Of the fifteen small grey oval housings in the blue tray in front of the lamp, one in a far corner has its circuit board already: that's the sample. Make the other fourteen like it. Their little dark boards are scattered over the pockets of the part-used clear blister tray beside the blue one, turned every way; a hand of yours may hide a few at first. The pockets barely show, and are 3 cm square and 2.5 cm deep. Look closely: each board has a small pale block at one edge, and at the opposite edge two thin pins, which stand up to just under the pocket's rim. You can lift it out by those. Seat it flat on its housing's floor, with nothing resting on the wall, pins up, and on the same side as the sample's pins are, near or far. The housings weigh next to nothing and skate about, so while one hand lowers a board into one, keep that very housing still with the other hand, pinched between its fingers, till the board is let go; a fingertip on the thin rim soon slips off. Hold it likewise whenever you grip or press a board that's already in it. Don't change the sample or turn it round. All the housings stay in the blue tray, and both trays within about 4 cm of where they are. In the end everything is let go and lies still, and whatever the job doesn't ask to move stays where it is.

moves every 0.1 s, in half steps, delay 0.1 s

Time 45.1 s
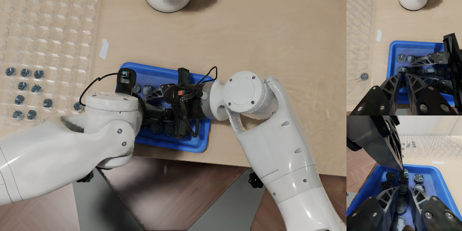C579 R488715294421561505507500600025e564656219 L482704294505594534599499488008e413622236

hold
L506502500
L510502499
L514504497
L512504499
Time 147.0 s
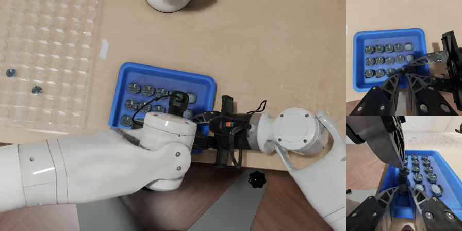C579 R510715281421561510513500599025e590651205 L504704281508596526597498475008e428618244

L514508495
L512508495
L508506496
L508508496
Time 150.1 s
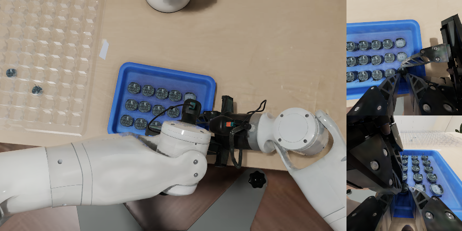C579 R510715281421561510513500599025e590651205 L510712279509596527597498474013e433622245

hold
L500490500
L500480498
L496472502
L488468509
R502500500500500500514 L479474513494498502500
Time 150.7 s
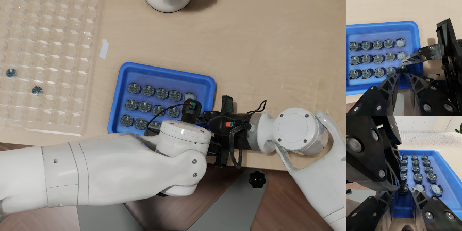C579 R510715281421561510513500599025e590651205 L509708279509596526597498474013e432620245

R500500500500500500507 L475482511488500503500
R504490504 L461488522486512505500
R506478506 L449494527484524507500
R514466505 L440496531486542509500
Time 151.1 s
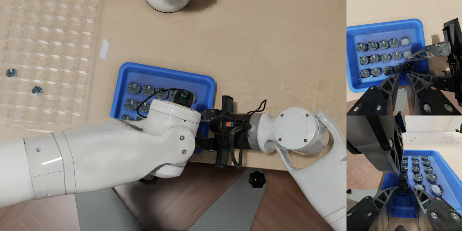C579 R511713281421561510513500599033e591651205 L502706280507599513593498464013e429617245

R518460501 L435498529486558509500
R523474517500494500500 L432498532487566513500
R524488537500488500500 L431498530489570515500
R527498549500486500500 L426494532493576518500
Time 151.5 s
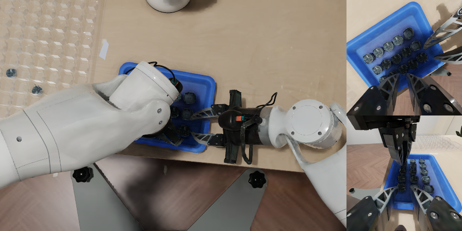C579 R515708284421561506508501600033e591648208 L492707284506600500569496428013e429609246

R527502549502486500500 L410494533493588522500e555398515
R518502531502494498500 L396494534493600522500e550404507
R509500512 L386492534495608522500e542412502
L376490533497612524500e528426497
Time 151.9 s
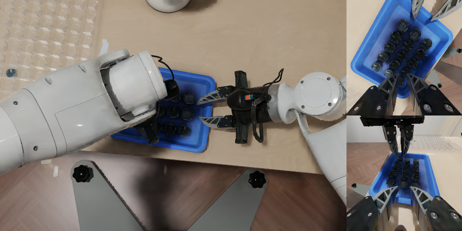C579 R518708290420561502502500600033e587646216 L483707289500600499526499403013e435596248

L379490530499606524500e510444493
L405492527503588516500
L431496522502576508500
L435498521502574506500
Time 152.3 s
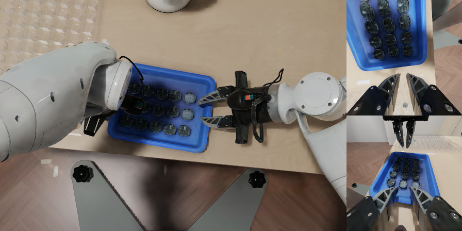C579 R518708290421561502502500600033e587646216 L462706295489599505450499413013e435586246

L435498523504574506500
L435498521502572502500
L435498519500572500500e459494486
L435498521498572498500e457502486
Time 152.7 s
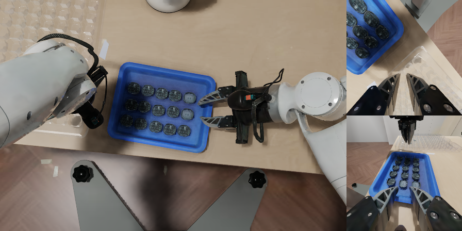C579 R518708290421561502502500600033e587646216 L451706299492599511414499448013e431584245

L439498523494572496500
L435496525494572498500
L433498524494572498500
L437504521490566501500
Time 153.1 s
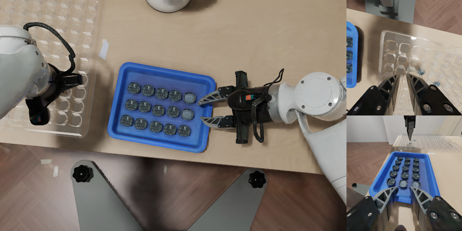C579 R518708290421561502502500600033e587646216 L439706304501600508400500504013e426586244

L439506519490562503500
L455506516488546505500
L467506512486532505500
L486504509494516502500
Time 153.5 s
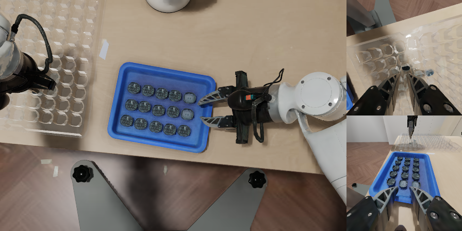C579 R518708290421561502502500600033e587646216 L430707306501600499409501540013e426592245

L492502504
hold
hold
R494502500 L500502500
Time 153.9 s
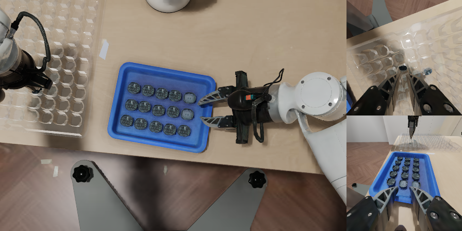C579 R518709290421561501502500600033e586646216 L428708307500600499409500541013e428594246

R488504501 L500504500
R484506501 L502506500
R484506501 L504506502
R486506501 L504506504e518502507
R486506501 L502506504e520502507
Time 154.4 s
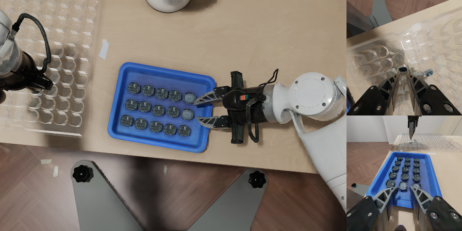C579 R516710290421561501502500600033e585647216 L429710307501600499408501540013e428595246

R486508499 L496506500
R486510499 L498508500
R488510499 L502508502
R490510499 L502510502
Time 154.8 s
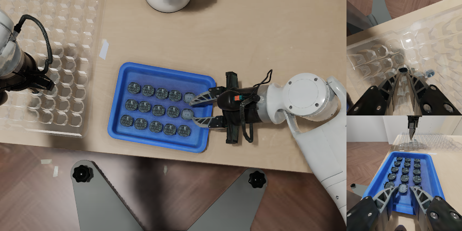C579 R513711290421561502502500600033e584648217 L428711307500600498409500541013e430596247

R492512500 L502512502
R494508498 L502508502
R496502498 Le514500505
R498500500 L504498502e514498503
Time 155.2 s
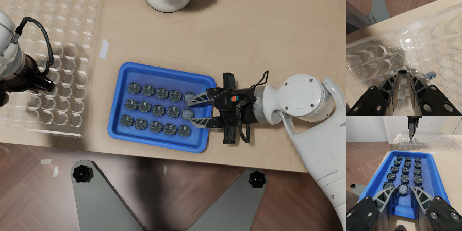C579 R512712290421561501502500600033e583648217 L429713307500600498408501540013e431597247

L498496502
hold
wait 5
R500506500 L500500500500500502494
R500512500 L500500500500500502494
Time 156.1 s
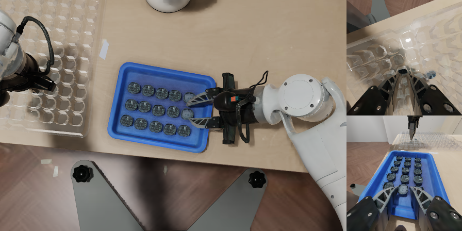C579 R512713290421561502502500600033e582648217 L429713307499600499409500541010e432597247

R500514498
R500512498
R502508500 L498486498
R502504500 L498472500
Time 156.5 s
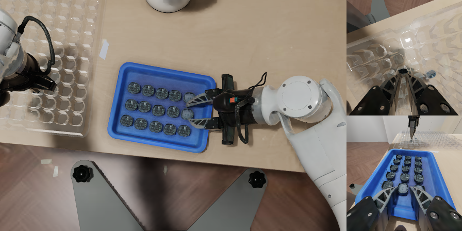C579 R512715290421561502502500600033e582649217 L429712307499600498409500541008e433595247

L498454502
L498446500e508456496
L506462500502490498500e508462496
L512482499506482500500
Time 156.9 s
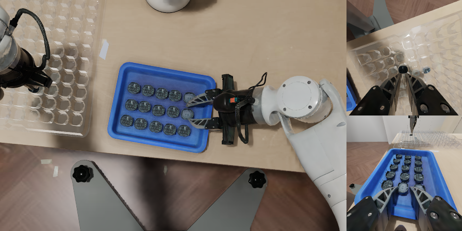C579 R512715290421561502502500600033e581649217 L430703307500600499407500538008e433588246

L524496491506468500500
L536496490506454498500
L543498488504450498500
L545498488504448500500
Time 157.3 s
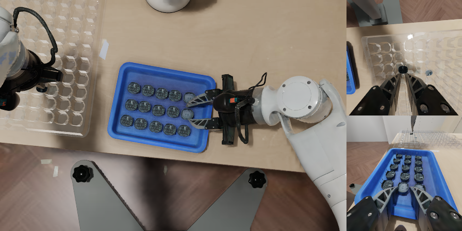C579 R512715290421561502502500600033e581649217 L435702306500600504400500506008e434583245

L547500487502446502500
L547500487502446502500
R500500500500500500489 L546500490502448502500
R500500500500500500489 L545500488502448502500
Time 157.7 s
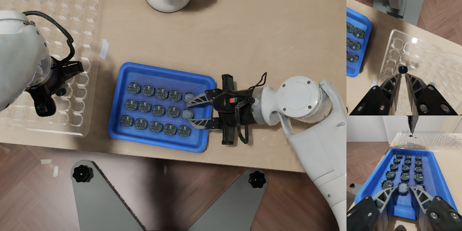C579 R512715290421561502502500600027e581649217 L445702303497600505407499464008e438580246

R500500500500500500494 L548500489502446502500
L547502487500446502500
L547502487498446502500
L547502485498446500500e502512504
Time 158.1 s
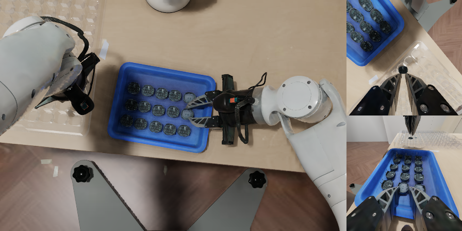C579 R512715290421561502502500600026e581649217 L454703301493600503430498429008e442580246

R500500500500500500506 L550502489498446498500e498516504
L549502487498444496500
L548502489498444498500
L550502489498446496500
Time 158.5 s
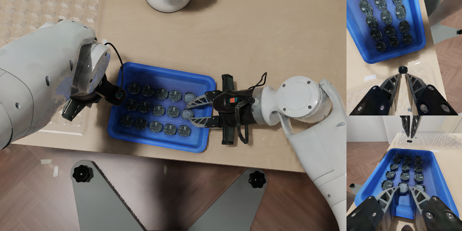C579 R512715290421561502502500600026e581649217 L463703299493600500466497406008e443583247

L550502489498446496500
L548502489498444496500
L550502489500446496500e490522505
L548502489500446496500e484526505
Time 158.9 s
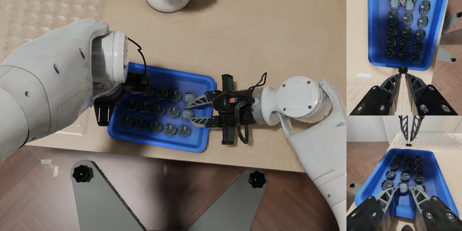C579 R512715290421561502502500600026e581649217 L472703297496600497507497400008e444586248

L551502487500444494500
L550502489500444494500
L547502487500444492500
L547502487501444490500
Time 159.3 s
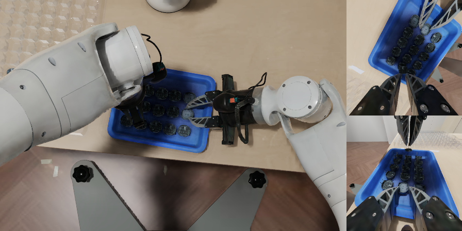C579 R512715290421561502502500600026e581649217 L482703295501600497548497412008e441591249

L549502485503446490500
L549502483504446492500e504498500
L547502483504446492500e516488501
L540500490508446496500
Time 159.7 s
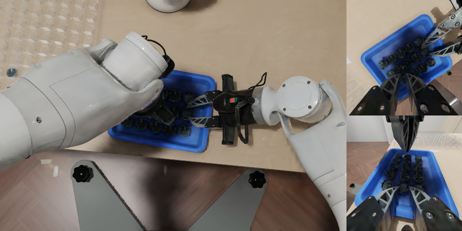C579 R512715290421561502502500600026e581649217 L492704292508600503580495441008e440593249

L541500488508448496500
L547500485508454496500
L547502487508466496500
L543508486506476496500
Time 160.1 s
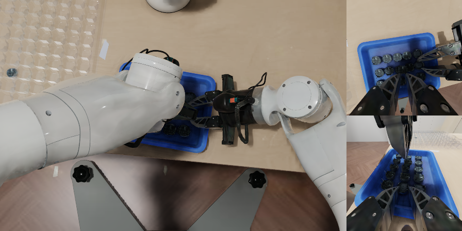C579 R512715290421561502502500600026e581649217 L501704291508599513596496472008e442593249

L533508486506488498500e496532502
L525506489506498498500e486532503
L518504491
L506502496
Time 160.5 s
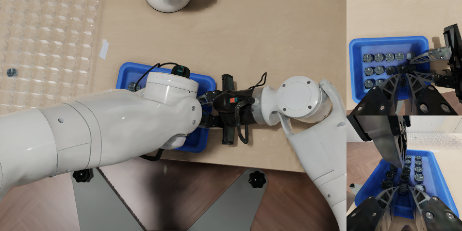C579 R512715290421561502502500600026e581649217 L506705289509598517597495477008e443597250

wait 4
L506502500
L512504497
L516504495
L514504495e500520500
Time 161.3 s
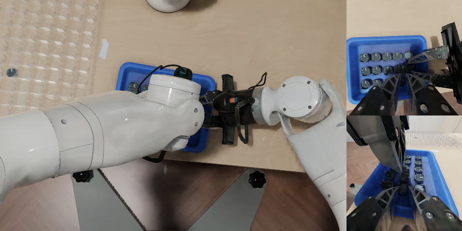C579 R512715290421561502502500600026e581649217 L507706289509598517597495477008e443598250

L512506497e496524500
L512508495
L512508497
L512508497
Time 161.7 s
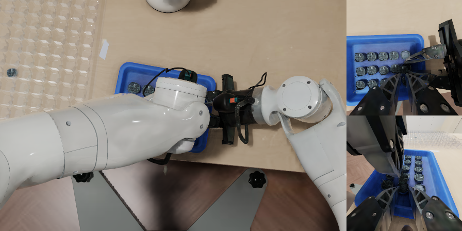C579 R512715290421561502502500600026e581649217 L510707288509598517597495477008e443602250

L510512497
L506514500e500522500
L506514500e498524500
L504512498
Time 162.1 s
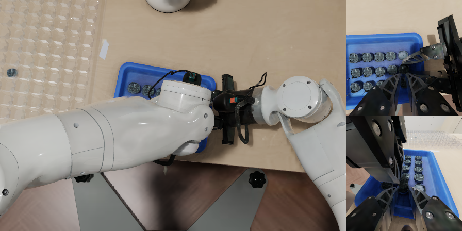C579 R512715290421561502502500600026e581649217 L511709288509598517597495477008e444604250

L500510500
L500508500
L502508500
L502504500
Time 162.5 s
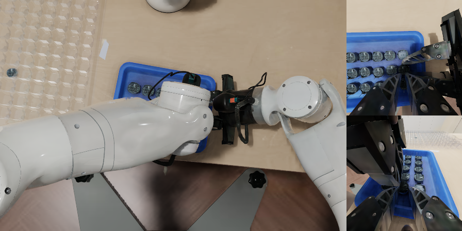C579 R512715290421561502502500600026e581649217 L511711288509598517597495477008e444606250

L502502500
L506502500
L510502499
L500500500
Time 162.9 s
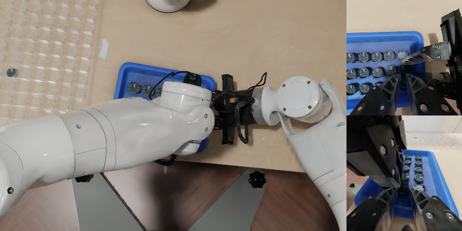C579 R512715290421561502502500600026e581649217 L512711288509598517597495477008e445606250

L500500500
hold
hold
hold
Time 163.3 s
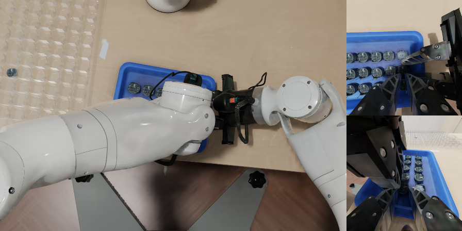C579 R512715290421561502502500600026e581649217 L512711288509598517597495477008e445606250

L504500500
L504500498
L504500498
L504500498
L504502498
L502504498
hold
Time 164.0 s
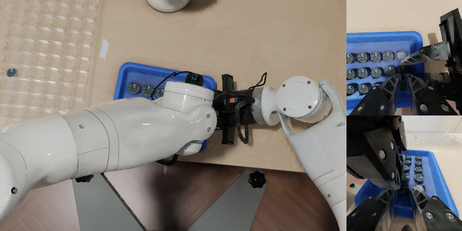C579 R512715290421561502502500600026e581649217 L512711288509598517597495477008e446607250

L502502500
Le494510498
Le494510498
L500500500
hold
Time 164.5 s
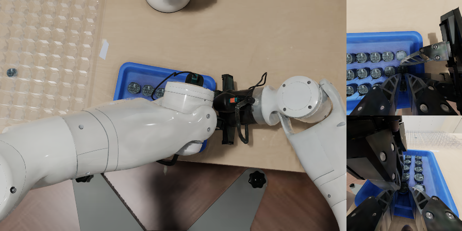C579 R512715290421561502502500600026e581649217 L512712288509598517597495477008e445608250

hold
hold
L500500500500500500506
L500500500500500500506
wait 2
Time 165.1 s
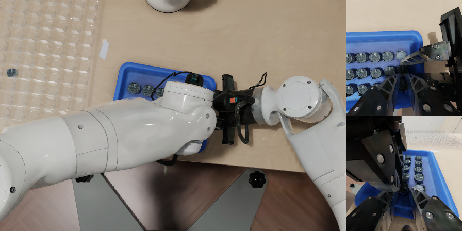C579 R512715290421561502502500600026e581649217 L512712288509598517597495477013e445608250

hold
hold
L500490500
L500480500
L494472502
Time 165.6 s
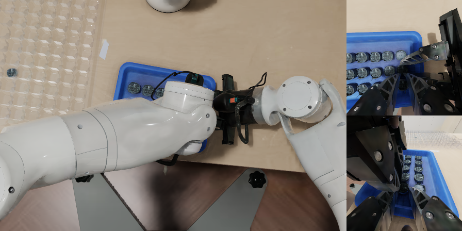C579 R512715290421561502502500600026e581649217 L512710288509598517597495477013e444607250

L488472505
R500500500498500500514 L472478509502498502500
R500500500498500500507 L458484510
R502488504 L431492518502494502500e441504489
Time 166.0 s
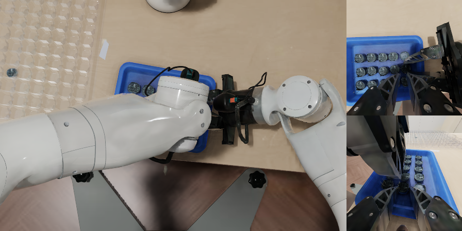C579 R512715290421561501502500600035e582648217 L507705289509598518597495478013e439604249

R506478506 L411498523502490502500e429508484
R514466505 L399504521500488500500
R518460503 L395502524500490500500
R521474519502498498500 L387502526502490502500
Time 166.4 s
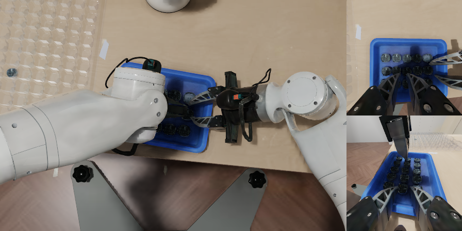C579 R515709290421561501502501600033e582647219 L487705294507598519599496485013e426604245

R522490537502494496500 L389500526502490502500
R524500545500494494500 L389500526502488502500e438510467
R525502547500496492500 L389500528502488502500e442514465
R516502529 L391504526502488502500
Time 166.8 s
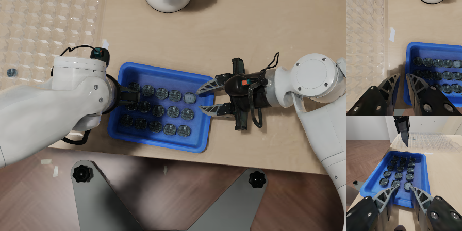C579 R519709298423564498497500600033e579643224 L464705300504598521600497492013e413604239

R505498512 L391502528502488502500
L387502528502488502500
L385500530502488502500
L385500528502488502500
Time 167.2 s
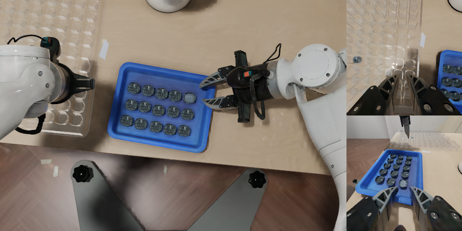C579 R520708300424564498498500600033e576641227 L442706306502597523600498499013e405605233

L385500530502486504500e475516477
L391502526502488504500e481518481
L403506523502488500500
Re508492502 L423508518500490502500
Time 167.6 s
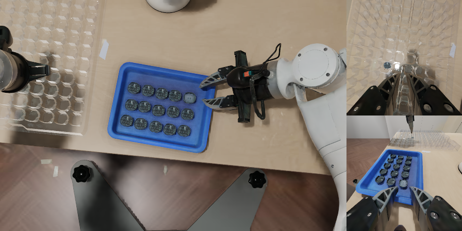C579 R520708300424565498497500600033e576641227 L421706311499597524600499507013e402607230

Re508490502 L441510513500494502500
R506502500 L472508505
L490504501
hold
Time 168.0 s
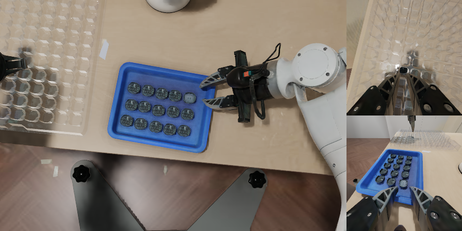C579 R520708300424565498497500600033e577640227 L413707313498597524599500510013e401608229

hold
hold
hold
hold
